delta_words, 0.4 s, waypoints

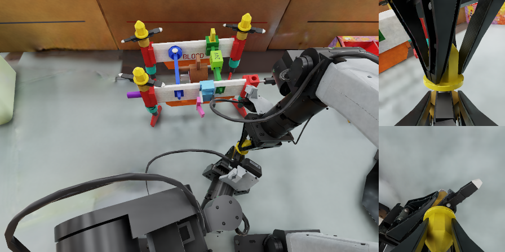R 139 436 156, -38 91 -15, 90 40 16, 24. L 122 475 148, 45 14 88, 84 25 -47, 28. Camera 553, 0 90 43, 100 0 0

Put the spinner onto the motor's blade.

R left 1 down 2 away 3 tipnear 21 cw 51 tipright 9 close 24 L left 1 down 6 tipleft 2 close 28
